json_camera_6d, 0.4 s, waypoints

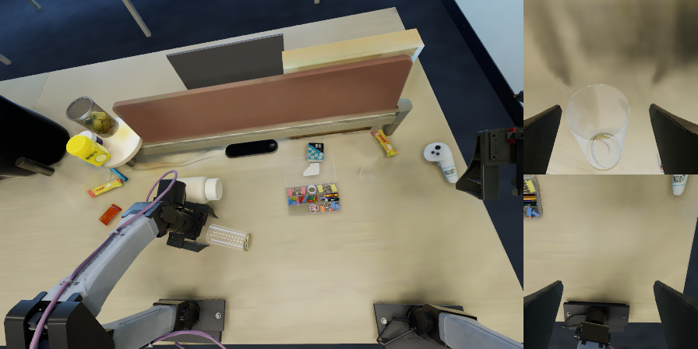R 394 10 366, 10 -10 99, 99 -9 -11, 87. L -172 183 692, 18 36 91, 23 -92 32, 86. Camera 715, -15 -37 -92
{"right": {"position": [0.394, 0.010, 0.366], "rotation": [-0.101, -0.991, -0.087, 0.990, -0.091, -0.110], "gripper": 0.087}, "left": {"position": [-0.172, 0.183, 0.692], "rotation": [-0.956, -0.150, 0.251, 0.228, -0.921, 0.317], "gripper": 0.086}}

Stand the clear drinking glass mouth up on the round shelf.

{"right": {"position": [0.394, 0.010, 0.366], "rotation": [-0.101, -0.991, -0.088, 0.990, -0.091, -0.111], "gripper": 0.086}, "left": {"position": [-0.168, 0.195, 0.700], "rotation": [-0.953, -0.152, 0.262, 0.237, -0.914, 0.330], "gripper": 0.087}}
